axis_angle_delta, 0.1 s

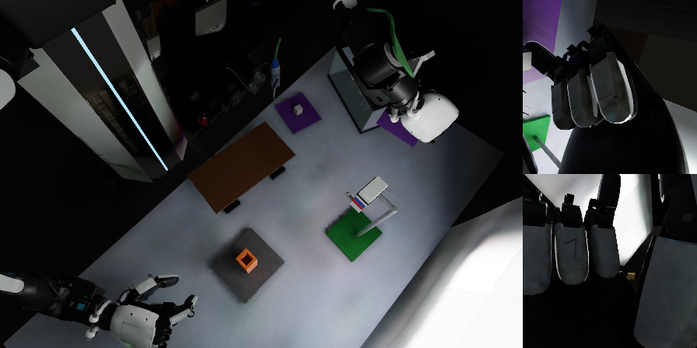R 410 -165 87, -8 99 -12, -98 -10 -18, 44, tips 39 102 69, 40 34 75, 23 74 8, 39 72 -5, 53 72 -17. L 458 483 168, -16 8 -98, 95 27 -13, 16, tips 31 -94 70, 31 -51 72, 19 -74 9, 32 -73 -5, 47 -73 -20. Camera 541 -50 857, -27 23 -93, 65 76 0

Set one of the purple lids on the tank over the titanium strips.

right position: 0.0 0.0 0.0; rotation: 0.18 -0.73 0.66 0.1; gripper: 5.0; index: 0.0 0.0 0.0
left position: -1.5 0.7 1.2; rotation: -0.13 -0.15 0.98 9.8; gripper: 0.0; index: 0.0 0.0 0.0
